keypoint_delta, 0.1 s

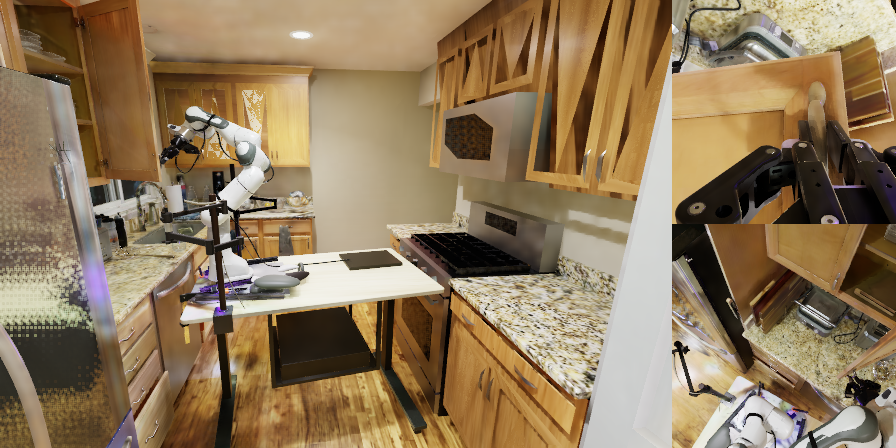R -910 66 1647, -44 72 -55, 79 2 -61, 15. Camera 663, 0 24 97, 100 0 0

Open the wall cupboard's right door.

R503494521519504490496503509
